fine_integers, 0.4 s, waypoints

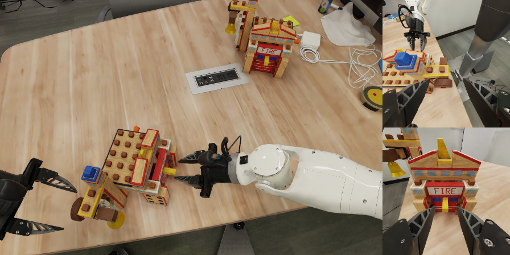R 409 -80 102, 36 79 -50, 91 -42 0, 42. L 343 188 228, -26 -61 -75, -90 43 -4, 71. Camera 171 -46 744, 50 -12 -86, -24 -97 0
40941,-8009,10222,-19628,-12605,-11360,4217,34298,18828,22759,13237,-21174,5444,7095

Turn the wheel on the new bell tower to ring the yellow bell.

40941,-8009,10222,-19639,-12585,-11338,4246,36328,21211,21559,13006,-20550,5785,7229
